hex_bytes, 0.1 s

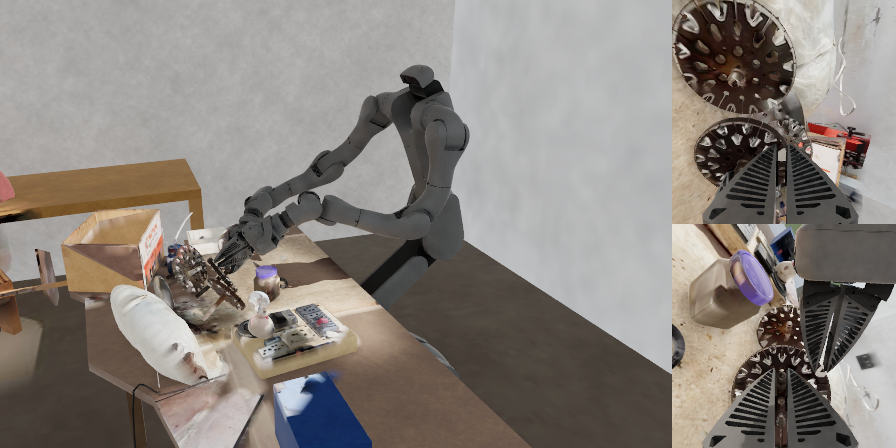R -341 788 1742, -18 36 -91, -48 -84 -24, 13. L -363 742 1694, -85 52 -7, -51 -84 -18, 11. Base. Camera 868, 0 34 94, 100 0 0

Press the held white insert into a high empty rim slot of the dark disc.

800800800800800800FFF800800800800800800EE7800800800
